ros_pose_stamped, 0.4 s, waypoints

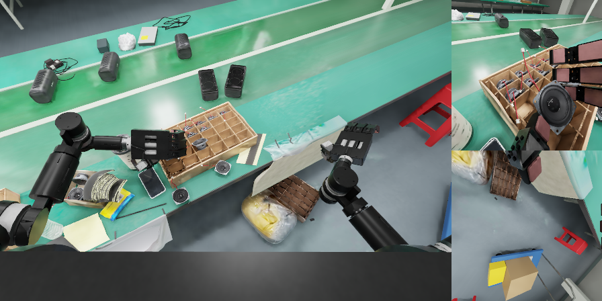R 623 -508 121, 76 11 -64, 14 -99 0, 117, tips -37 84 167, 68 210 227, 66 238 202, 64 257 169. L 626 253 148, -23 -34 -91, -74 67 -6, 48, tips -26 -97 159, -13 -159 171, -29 -171 139, -35 -183 108. Base. Camera 113 -2 906, 56 1 -83, 0 -100 -1
right_pose: {position: {x: 0.6231, y: -0.5083, z: 0.1211}, orientation: {x: -0.902, y: -0.063, z: -0.425, w: 0.031}}
right_gripper: {position: 0.1170}
right_thumb: {thumb_x: -0.0374, thumb_y: 0.0844, thumb_z: 0.1669}
right_index: {index_x: 0.0684, index_y: 0.2104, index_z: 0.2270}
right_middle: {middle_x: 0.0657, middle_y: 0.2383, middle_z: 0.2022}
right_ring: {ring_x: 0.0639, ring_y: 0.2568, ring_z: 0.1694}
left_pose: {position: {x: 0.6259, y: 0.2530, z: 0.1480}, orientation: {x: 0.390, y: -0.896, z: 0.113, w: 0.180}}
left_gripper: {position: 0.0481}
left_thumb: {thumb_x: -0.0261, thumb_y: -0.0966, thumb_z: 0.1590}
left_index: {index_x: -0.0134, index_y: -0.1594, index_z: 0.1705}
left_middle: {middle_x: -0.0291, middle_y: -0.1712, middle_z: 0.1393}
left_ring: {ring_x: -0.0353, ring_y: -0.1828, ring_z: 0.1078}
base: {forward: 0.0000, left: 0.0000, turn_left: 0.000}

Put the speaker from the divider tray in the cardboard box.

right_thumb: {thumb_x: -0.0374, thumb_y: 0.0845, thumb_z: 0.1669}
right_index: {index_x: 0.0680, index_y: 0.2104, index_z: 0.2269}
right_ring: {ring_x: 0.0633, ring_y: 0.2567, ring_z: 0.1694}
left_pose: {position: {x: 0.6267, y: 0.2537, z: 0.1609}, orientation: {x: 0.390, y: -0.896, z: 0.114, w: 0.178}}
left_gripper: {position: 0.0470}
left_thumb: {thumb_x: -0.0256, thumb_y: -0.0969, thumb_z: 0.1588}
left_index: {index_x: -0.0131, index_y: -0.1599, index_z: 0.1709}
left_middle: {middle_x: -0.0288, middle_y: -0.1718, middle_z: 0.1398}
left_ring: {ring_x: -0.0356, ring_y: -0.1822, ring_z: 0.1074}
